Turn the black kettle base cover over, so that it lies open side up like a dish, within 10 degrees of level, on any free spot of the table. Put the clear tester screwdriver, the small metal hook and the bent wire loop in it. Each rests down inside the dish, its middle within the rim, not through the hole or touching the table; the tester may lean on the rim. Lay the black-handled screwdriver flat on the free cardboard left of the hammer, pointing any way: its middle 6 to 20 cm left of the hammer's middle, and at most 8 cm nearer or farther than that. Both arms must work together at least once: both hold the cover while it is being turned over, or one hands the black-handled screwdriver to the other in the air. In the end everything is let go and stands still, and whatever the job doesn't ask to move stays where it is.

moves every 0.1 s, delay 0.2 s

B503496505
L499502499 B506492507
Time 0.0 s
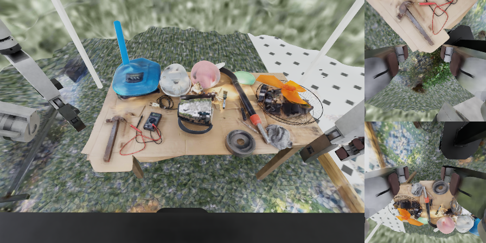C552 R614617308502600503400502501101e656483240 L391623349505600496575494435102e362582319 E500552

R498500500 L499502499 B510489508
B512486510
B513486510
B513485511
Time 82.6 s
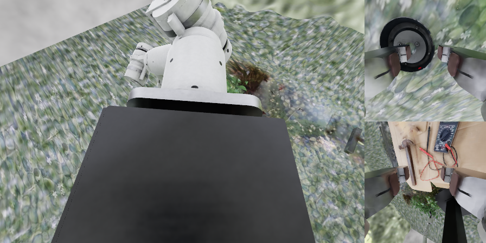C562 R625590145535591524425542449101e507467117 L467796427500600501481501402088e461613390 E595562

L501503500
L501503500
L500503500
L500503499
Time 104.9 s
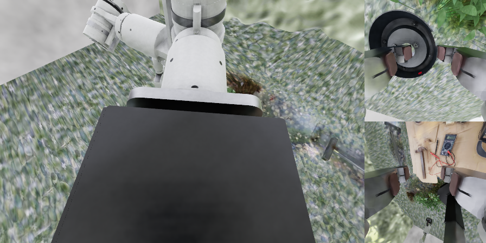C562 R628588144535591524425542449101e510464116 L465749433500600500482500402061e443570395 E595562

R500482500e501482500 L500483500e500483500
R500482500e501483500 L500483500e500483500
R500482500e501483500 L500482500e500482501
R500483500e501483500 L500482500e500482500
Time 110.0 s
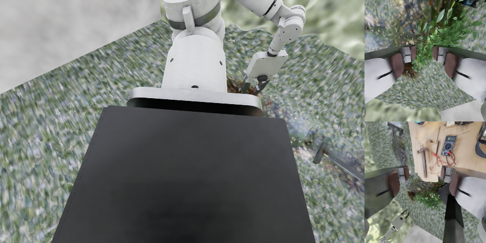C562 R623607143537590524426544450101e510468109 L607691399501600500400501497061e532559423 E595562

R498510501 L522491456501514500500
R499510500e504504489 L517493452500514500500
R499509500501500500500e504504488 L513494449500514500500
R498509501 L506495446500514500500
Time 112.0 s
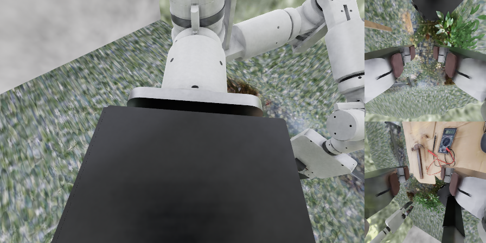C562 R620626143537589526426545450101e518476095 L610683285501600500440501580063e595552363 E595562

R499505500 L464499459500512500500e507508463
R499504501 L458499462500512500500
R499504501 L454499465500511500500
R499504500501500499500e500504491 L451500467500511500505
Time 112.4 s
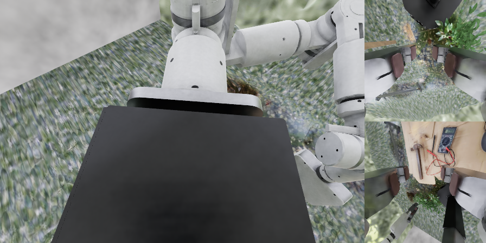C562 R620629143537589526426545450101e519477093 L593683265501600500457501590057e598555344 E595562

R499503500e500505490 L450500468500512500505
R499502501 L449500467500512501505e495535460
R499502501 L446501465500511501500e493519454
L452500469500511500500
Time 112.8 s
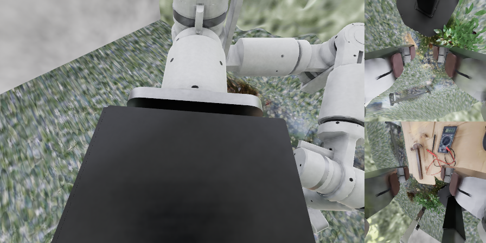C562 R620630143538589526427546450101e519479091 L575683253501600500471500596063e598561330 E595562

R500501500 L456500472500510500500
L470499481500507500500
L482499488500505500500
L492500495500502500505e497507494
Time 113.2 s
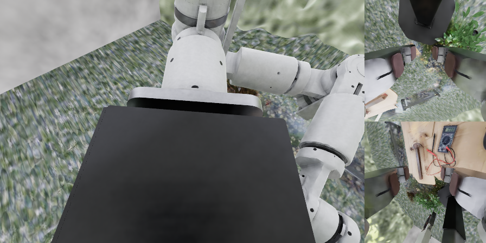C562 R619631144538589526426546451101e520479090 L554683240501600500487500599057e594566311 E595562

Re500502495 L498500499500500500505e499507501
Re500502495
hold
hold
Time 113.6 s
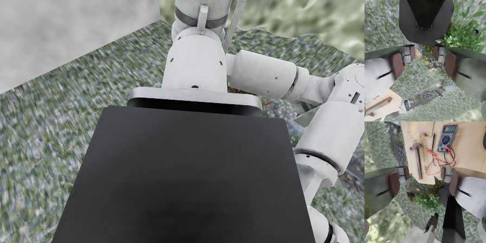C562 R619631144538589526427546450101e520479090 L552683239501600500489500599063e593568308 E595562

hold
hold
hold
hold
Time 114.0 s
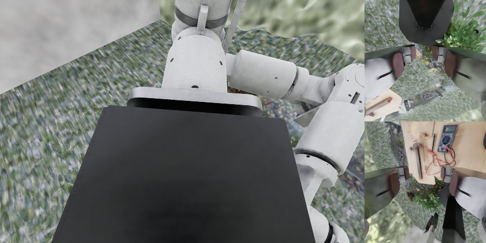C562 R619631144538589526427546450101e520480090 L552683239501600500489500599058e593568308 E595562

L500499500500500500505
L506499504500499500505
L513500508500497500500
L527500517500494500510
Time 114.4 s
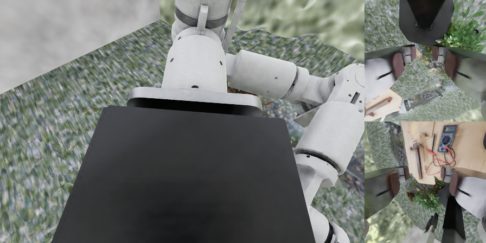C562 R619631144538589526427546450101e520480089 L553683239501600500488500599060e594568311 E595562

L539499525500491500508
R499499500 L546499530500489500509e508505549
R499498500 L550499533500489500512e505505551
R500497500 L549500533500488501510
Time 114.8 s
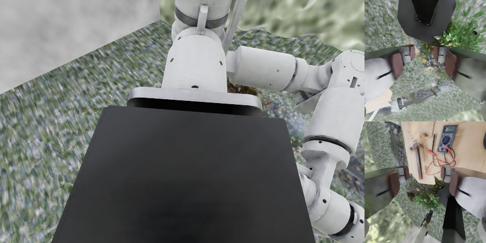C562 R619631144538589526427546450101e520480089 L569683249501600500476500597074e596568324 E595562

R500497500 L550499533500488500510
R500497500 L550499534500488500509
R501497500e499502495 L548500535500488500511
R500497500e499502495 L543500538499488500514
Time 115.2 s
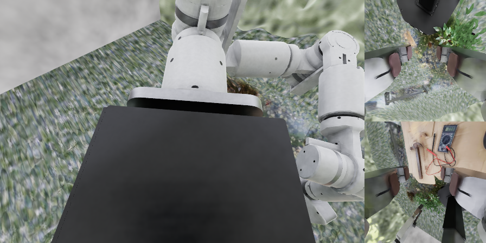C562 R619631144538589527427546450101e519480089 L590683263500600500460500592090e597568343 E595562

R501495500 L538500541500489500514
R500496500 L532500544500489500500
R500497500 L528500546500489500500
R500496500 L522501550500489500500
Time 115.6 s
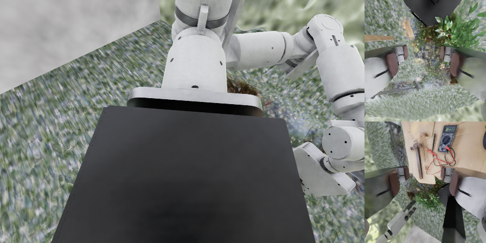C562 R619629144538589526426546451101e518480088 L607683280500600500445500584102e594568360 E595562

R500495500 L518501552500489500500
R500495500 L512502555500489500500
R500495500 L507502558500489500500
R500494500 L504502560500489500500
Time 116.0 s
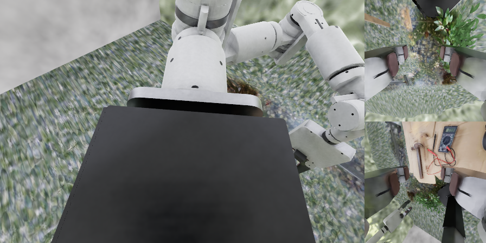C562 R619628144538589527427546450101e517479089 L615684302500600500432500573101e587568378 E595562

R500494500e496501495 L503502561500490500500
R500494499e496501495 L502502561500490500500
R501493500 L503502560500489500500
R500493500 L503502560500489500500
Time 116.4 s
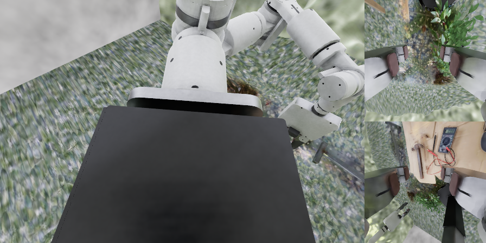C562 R619626144538589526426546450101e516479089 L617685328500600500422500562100e574568396 E595562

R500493500 L502502561500490500500
R500493500 L502502561500490500500
R500492500 L502502561500489500500
R500492500 L499503559500489500500
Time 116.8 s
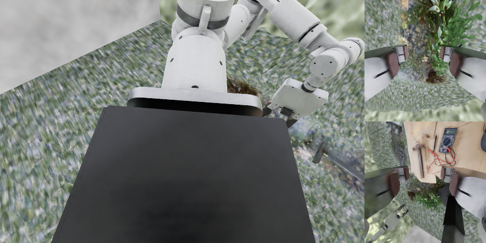C562 R619623144538589527427546450101e515478089 L618686351501600500415501552101e561567408 E595562

R500492500 L497503557500489500500
R501492500e496500497 L492505554500489500500
R501492500e496500496 L488506552500489500500
R500491500 L482508549500489500500
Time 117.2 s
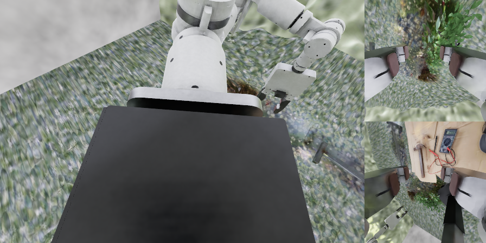C562 R619620144538589526426546450101e513477089 L618687376501600500407501537100e548566416 E595562

R500492499 L477509547500489500500
R501492500 L471511544500489500500
R500492500 L468512541500489500500
R500492500 L462513538500489501500
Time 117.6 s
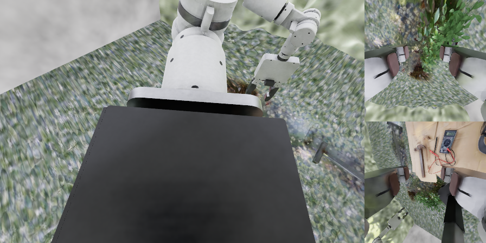C562 R619617144538589526426546450101e511477089 L610691396501600500402501522100e534565422 E595562

R500493500 L458515536500489501500
R500493500 L453516534501489500500
R500493500 L449517532501489500500
R500494500 L448517530500489501500
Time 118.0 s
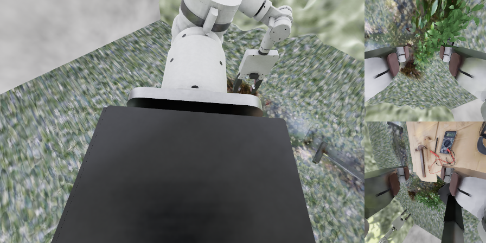C562 R619614144538589526426546450101e510476089 L595697413501600500400501506100e518561425 E595562

R501494500 L448517531500489501500
R500494500e499501496 L449517531500489500500
R500494500e498501496 L448517530500488500500e465494496
R500495500 L447518526500489501500e467497495
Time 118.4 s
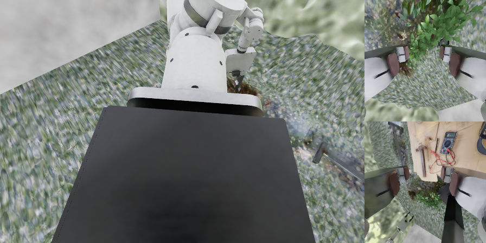C562 R619611144538589526426546450101e509475090 L571706428502600500401502487102e500555426 E595562

R500495500 L451519522500490500500
R500495500 L449520518500491500500
R500496500 L448521515500492501500
R500496500 L447522510500493501500
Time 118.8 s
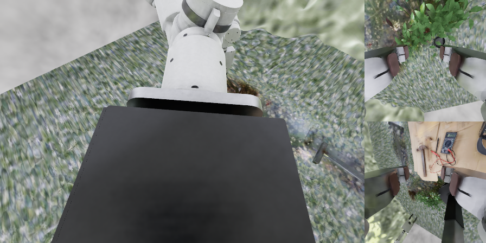C562 R619610144538589526426546450101e508475089 L550715438502600500404502472102e487552424 E595562

R500496500 L447523506500493500500e476501493
R500497500 L445525502500494500500e475505492
R500497500 L448526497500494500500
R500497500 L447526494500495501500
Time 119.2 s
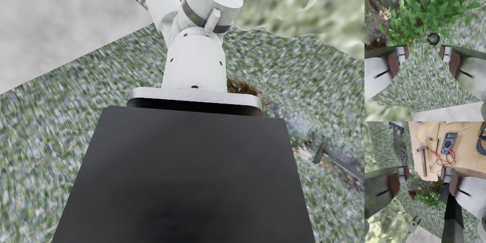C562 R619609144538589526427546450101e507475090 L529724441501600501407501463101e480551422 E595562

R500497500 L446527492499496501500
R500497500 L446527492499495500500e474514490
R500498500 L446527492500495500500e468519486
R500498499e501502495 L454526491500495499500
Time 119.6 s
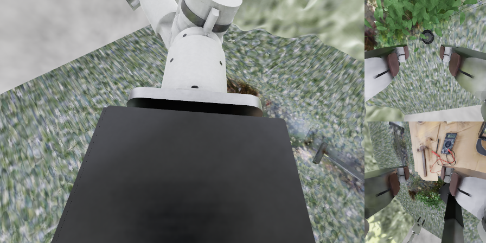C562 R619607143538589526426546450101e507475089 L503737439500600500410500457102e472554419 E595562

Re501502495 L455524492500496500500
L468516495
L482509496
L492504498
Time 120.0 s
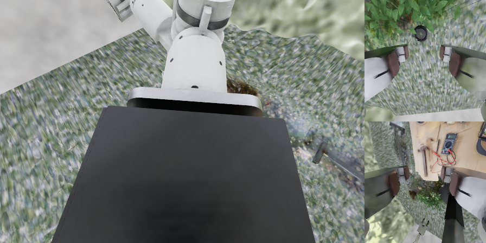C562 R620606144538589526427546450101e506475089 L486747436500600500413500452101e464560415 E595562

Le495503497
Le496502497
hold
hold
